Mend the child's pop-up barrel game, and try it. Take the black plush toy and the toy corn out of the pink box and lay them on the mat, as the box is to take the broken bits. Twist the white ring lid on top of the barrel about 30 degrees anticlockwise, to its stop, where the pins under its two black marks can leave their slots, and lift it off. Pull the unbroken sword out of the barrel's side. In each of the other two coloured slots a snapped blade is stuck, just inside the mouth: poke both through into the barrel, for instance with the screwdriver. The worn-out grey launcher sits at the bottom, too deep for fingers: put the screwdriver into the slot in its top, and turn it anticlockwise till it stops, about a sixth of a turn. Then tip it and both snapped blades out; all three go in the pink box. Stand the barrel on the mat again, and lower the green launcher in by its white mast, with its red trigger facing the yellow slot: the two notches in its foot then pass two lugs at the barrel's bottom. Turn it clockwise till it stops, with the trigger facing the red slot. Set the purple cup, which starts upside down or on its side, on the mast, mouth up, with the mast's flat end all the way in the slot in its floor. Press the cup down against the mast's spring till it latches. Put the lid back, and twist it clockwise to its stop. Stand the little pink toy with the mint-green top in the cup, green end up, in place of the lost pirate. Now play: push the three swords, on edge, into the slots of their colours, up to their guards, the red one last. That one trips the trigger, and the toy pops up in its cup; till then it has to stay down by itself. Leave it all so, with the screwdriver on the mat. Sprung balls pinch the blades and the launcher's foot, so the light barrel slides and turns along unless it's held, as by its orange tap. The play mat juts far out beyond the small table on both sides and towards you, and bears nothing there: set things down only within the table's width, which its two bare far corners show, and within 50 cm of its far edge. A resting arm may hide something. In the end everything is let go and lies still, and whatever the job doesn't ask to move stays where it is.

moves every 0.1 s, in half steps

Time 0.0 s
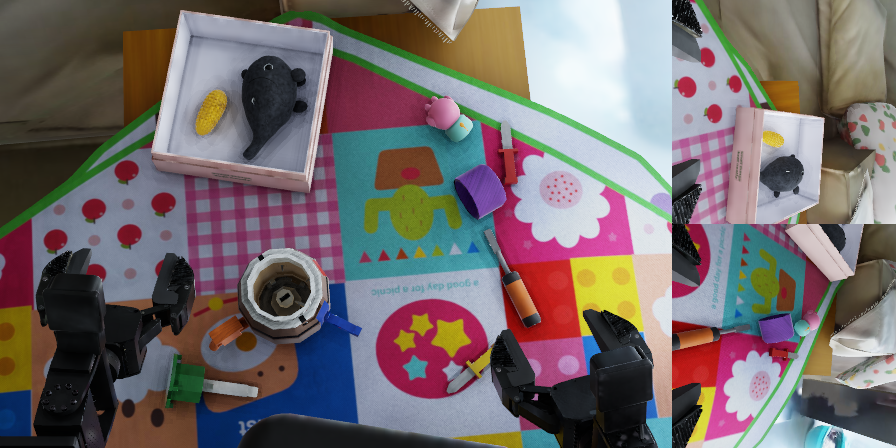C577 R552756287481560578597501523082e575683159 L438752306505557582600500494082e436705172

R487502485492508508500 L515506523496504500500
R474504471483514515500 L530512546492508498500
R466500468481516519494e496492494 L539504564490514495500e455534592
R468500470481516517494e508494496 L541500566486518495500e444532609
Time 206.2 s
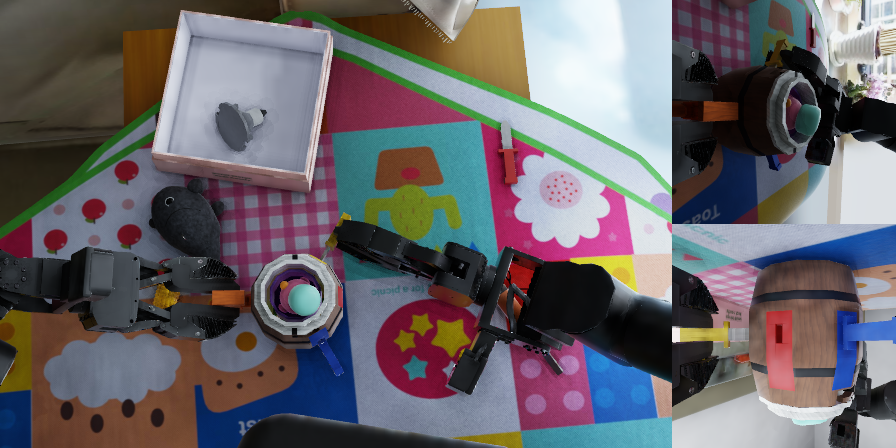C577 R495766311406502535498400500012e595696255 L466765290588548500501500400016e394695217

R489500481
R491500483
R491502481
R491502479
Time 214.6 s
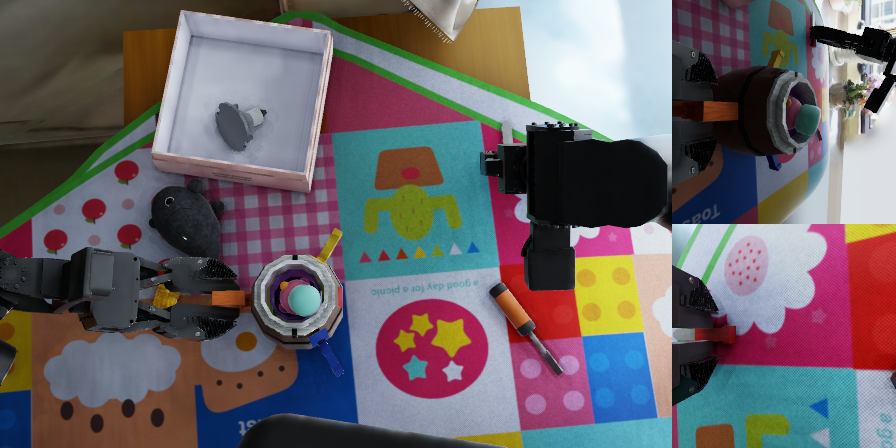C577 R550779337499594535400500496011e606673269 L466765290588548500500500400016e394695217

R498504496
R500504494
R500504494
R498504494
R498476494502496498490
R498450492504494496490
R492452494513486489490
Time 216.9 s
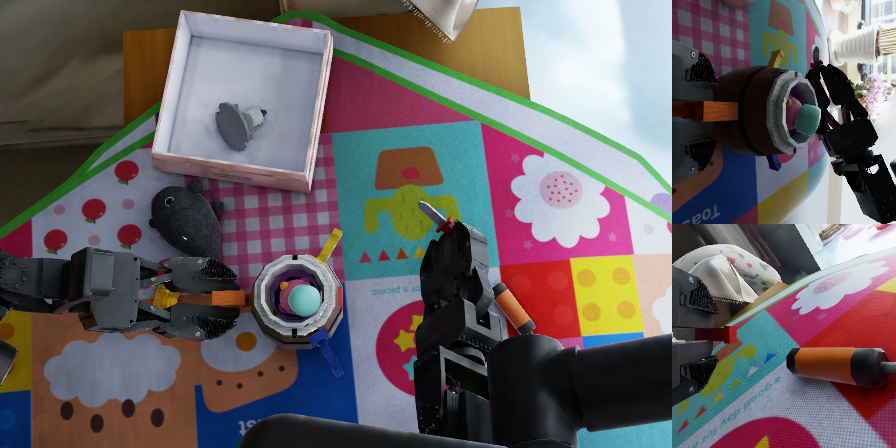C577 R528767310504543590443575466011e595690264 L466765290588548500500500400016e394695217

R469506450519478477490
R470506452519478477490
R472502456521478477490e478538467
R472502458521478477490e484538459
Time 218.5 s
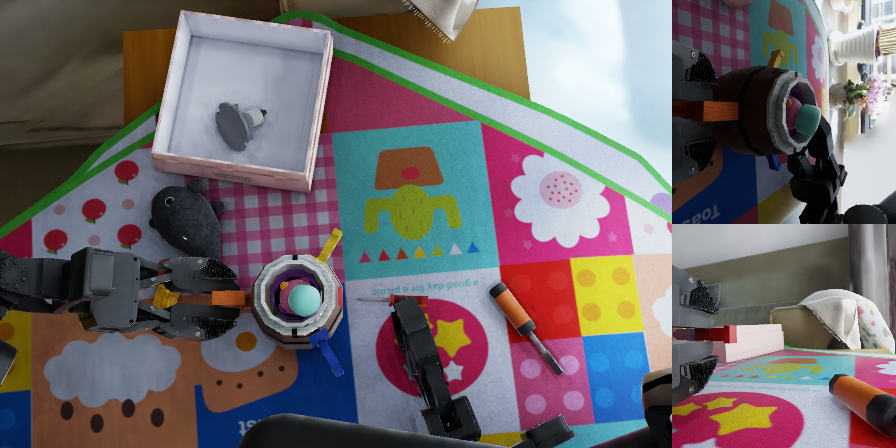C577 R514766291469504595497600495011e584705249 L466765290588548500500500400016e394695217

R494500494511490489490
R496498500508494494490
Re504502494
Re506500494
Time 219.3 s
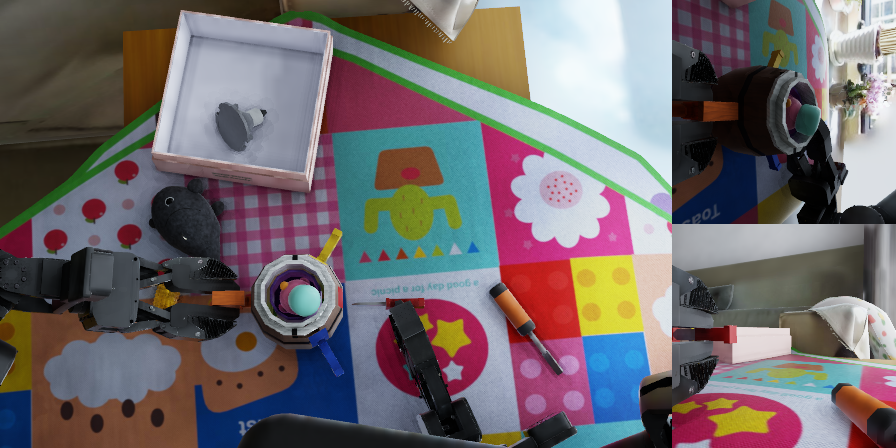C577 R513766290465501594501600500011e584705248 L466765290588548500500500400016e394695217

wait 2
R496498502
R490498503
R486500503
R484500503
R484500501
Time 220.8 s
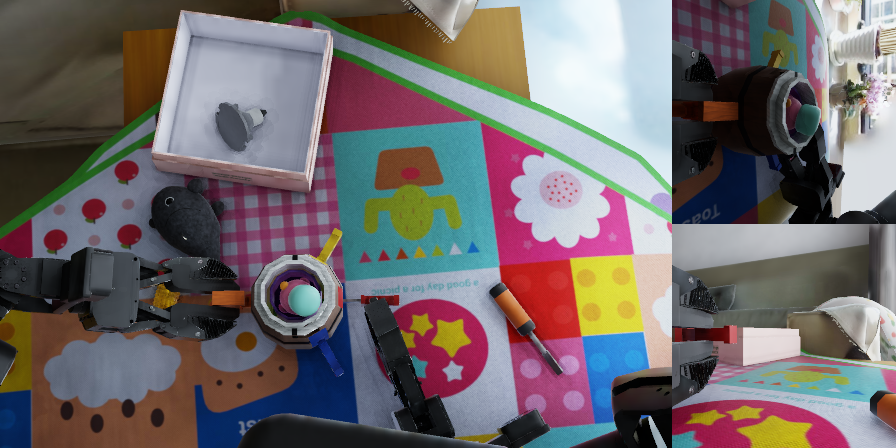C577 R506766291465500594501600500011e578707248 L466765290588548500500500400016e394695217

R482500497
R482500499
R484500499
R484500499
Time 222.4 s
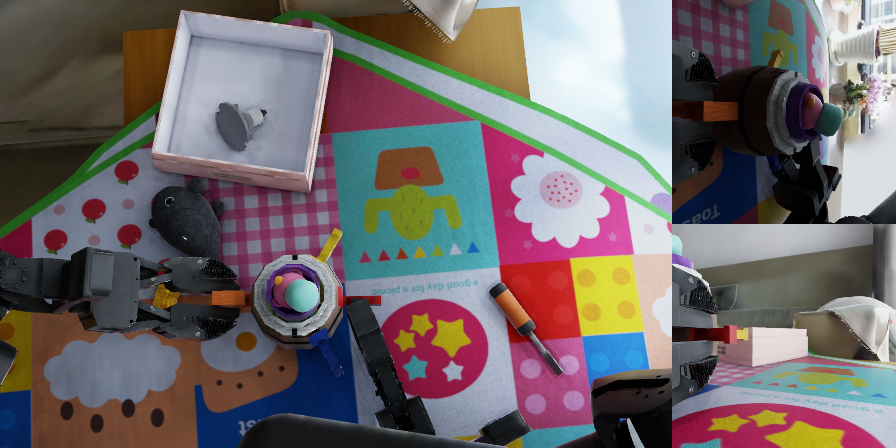C577 R501766291465500594502600500011e574709248 L466765290588548500500500400016e394695217

R494500498498500500513 L500500502502500500521
R494500498500500502510 L500498504502500500518
L502492508502500498508
L502492508
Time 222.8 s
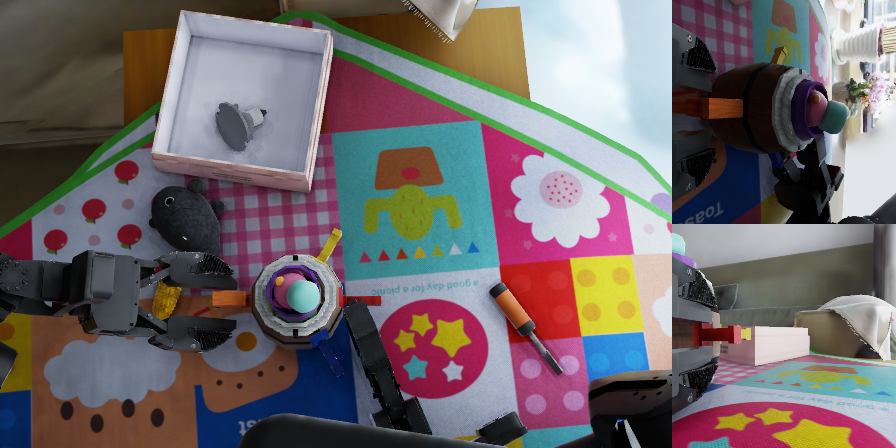C577 R500766290465501594501600500022e573709248 L466766290587549500500499400035e394695217

L502494506
L502496504
hold
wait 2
R507500480 L482490501
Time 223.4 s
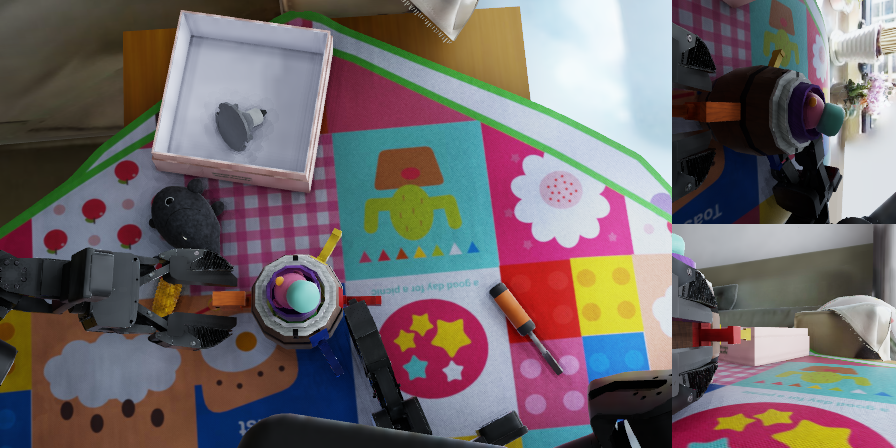C577 R500766290465500594501600500022e573709248 L466766290588548500500500400036e394695218

R516500459 L464480500
R521496445 L448472501
R521490445 L448468497
R512492467 L468480498
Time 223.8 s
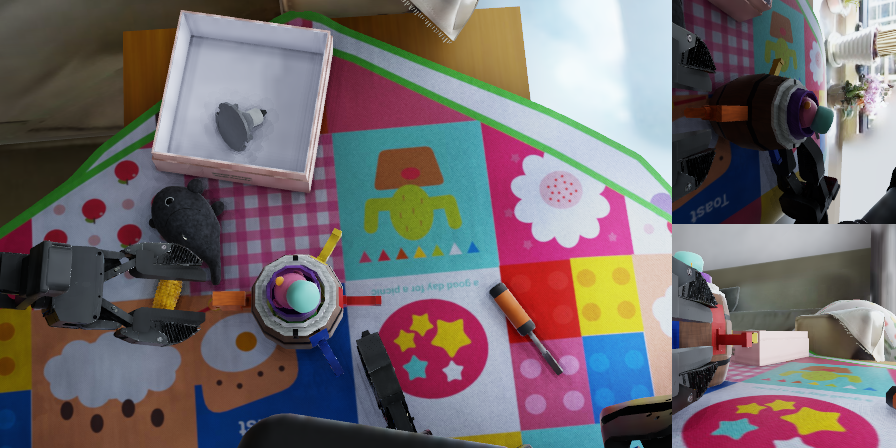C577 R503765281465500594501600500022e576710243 L458760291588548500500500400036e390691217

R512474469 L486464497
R514452461e536498472 L498438496
R512468463e530500470 L494450498
R507490476 L496476496
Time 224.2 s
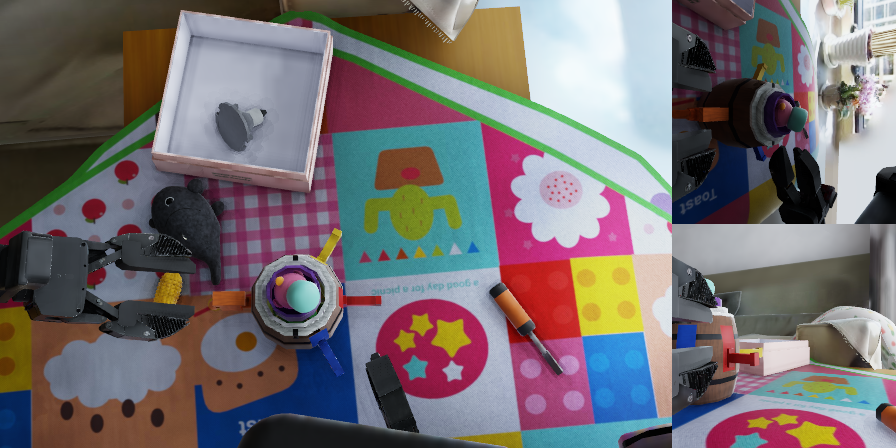C577 R506759274465500594501600500022e582710238 L456750291588548500500501400036e385685215

R507494488 L498490494
R505492488 L498488498
R505494486 L498488498
R504496492 L498494498
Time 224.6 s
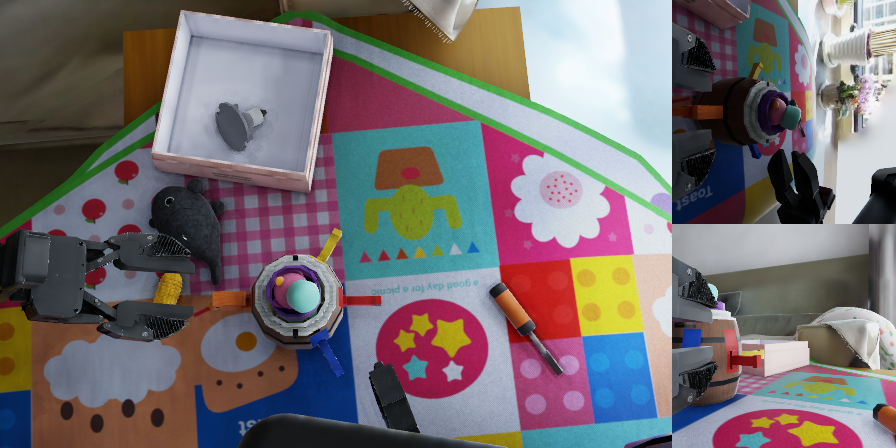C577 R507757272465500594501600500022e583710236 L456748291588548500500500400036e384683214

hold
L498502496
L498502496
L498502498
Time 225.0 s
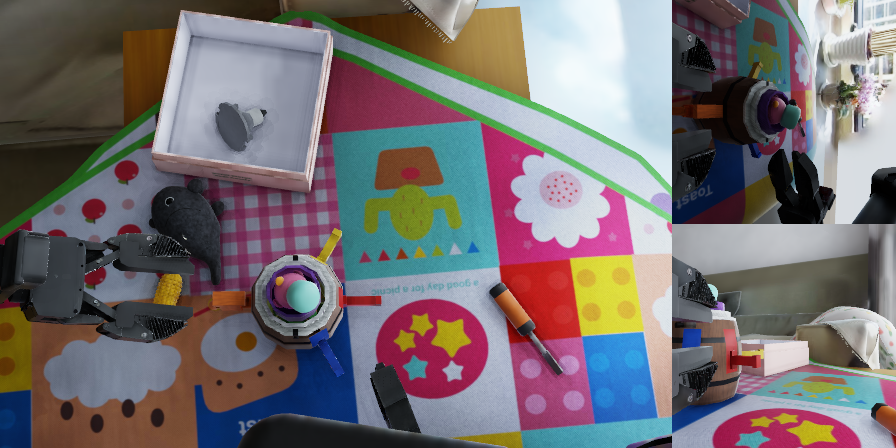C577 R507757272465501594501600500022e583710236 L456748291588548500500500400036e383683214

hold
hold
hold
hold
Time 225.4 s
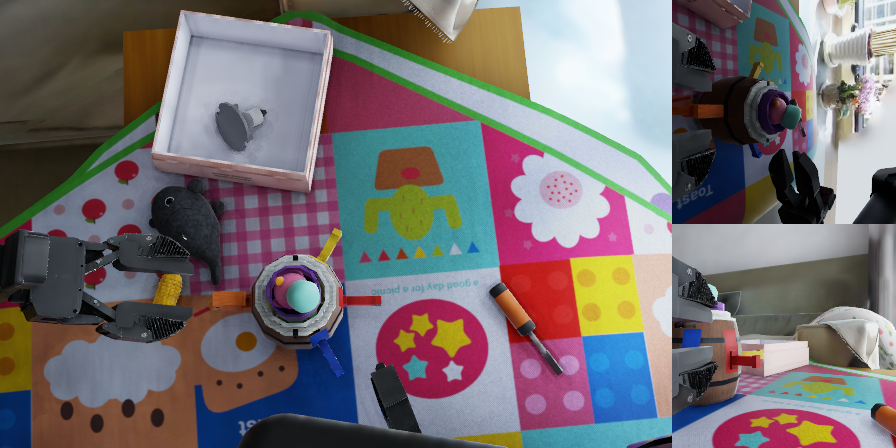C577 R507757272465501594501600500022e583710236 L456748291588548500500500400036e383683214

hold
hold
hold
hold
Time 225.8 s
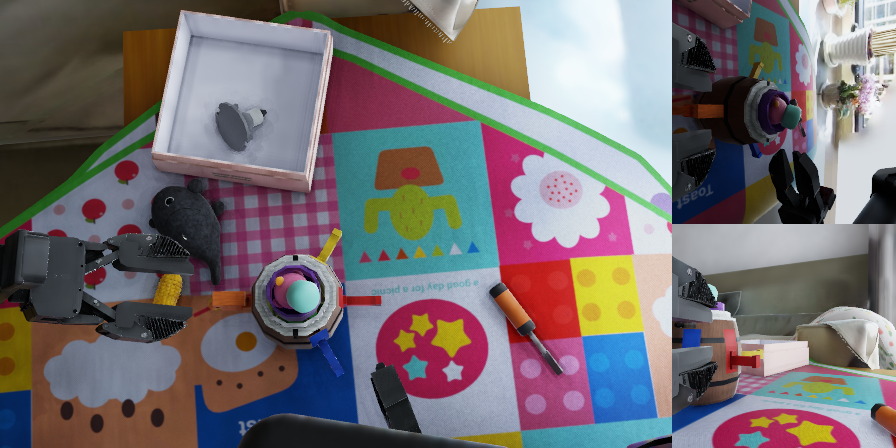C577 R507757272465501594501600500022e583710236 L456748291588548500500500400036e383683214

hold
hold
hold
hold
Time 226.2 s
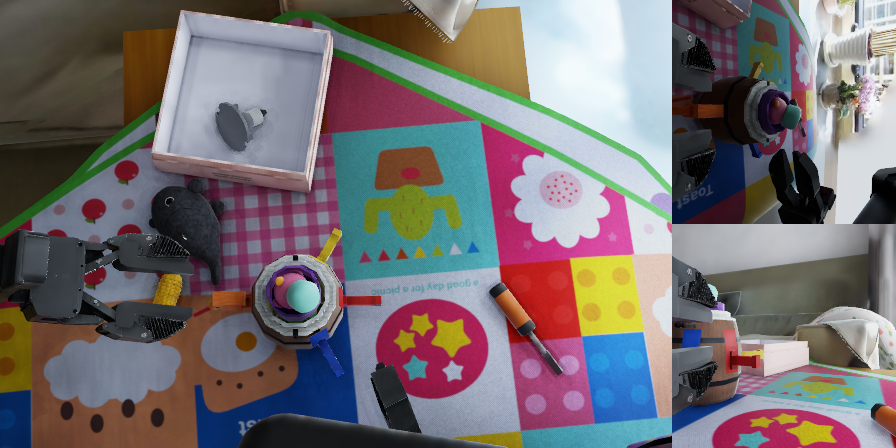C577 R507757272465501594501600500022e583710236 L456748291588548500500500400036e383683214

done
